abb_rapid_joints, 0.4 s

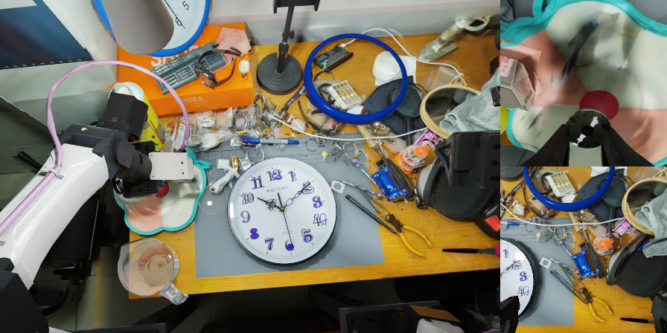R joints -14 74 90 -78 -7 -11, 277 -331 311, 48 0 -88, -1 -100 -1, 90. L joints -15 106 72 -51 6 73, 335 182 69, 6 -12 -99, -100 -5 -5, 21. Camera 146 -1 760, 27 -2 -96, -8 -100 0
T_ROB_R: MoveAbsJ [-13.8,74.2,90.1,-77.8,-7.0,-11.3], vmax, fine, tool0;
T_ROB_R: g_MoveTo 89.6;
T_ROB_L: MoveAbsJ [-14.5,106.2,72.0,-51.1,5.5,72.7], vmax, fine, tool0;
T_ROB_L: g_MoveTo 20.8;

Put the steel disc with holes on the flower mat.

T_ROB_L: MoveAbsJ [-7.8,101.7,64.4,-42.8,5.6,72.5], vmax, fine, tool0;
T_ROB_L: g_MoveTo 16.6;
